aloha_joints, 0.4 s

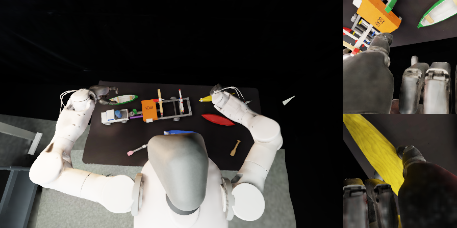R joints 98 -32 -39 68 -112 16 -13, 596 -264 64, 16 -51 -84, -95 -30 0, 42, tips -46 -73 195, -43 -127 199, -20 -80 98, 0 -81 92, 18 -88 81. L joints 89 -79 -3 85 -87 21 10, 489 390 220, 3 -34 -94, 99 12 -2, 53, tips -47 67 193, -46 134 199, -16 79 100, 3 80 94, 21 85 83. Camera 67 45 1156, 34 1 -94, 4 -100 0
[1.557, -1.385, -0.050, 1.489, -1.521, 0.374, 0.177, 0.56, -0.047, 0.067, 0.193, -0.046, 0.134, 0.199, -0.016, 0.079, 0.100, 0.003, 0.080, 0.094, 0.021, 0.085, 0.083, 1.711, -0.552, -0.676, 1.183, -1.948, 0.277, -0.228, 0.45, -0.046, -0.073, 0.195, -0.043, -0.127, 0.199, -0.020, -0.080, 0.098, 0.000, -0.081, 0.092, 0.018, -0.088, 0.081]

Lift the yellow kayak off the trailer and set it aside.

[1.557, -1.385, -0.050, 1.489, -1.521, 0.374, 0.177, 0.59, -0.047, 0.068, 0.193, -0.045, 0.134, 0.199, -0.016, 0.079, 0.100, 0.003, 0.080, 0.094, 0.021, 0.085, 0.083, 1.613, -0.439, -0.750, 1.015, -2.033, 0.258, -0.282, 0.31, -0.046, -0.073, 0.195, -0.043, -0.126, 0.199, -0.020, -0.080, 0.098, 0.000, -0.081, 0.092, 0.018, -0.088, 0.081]
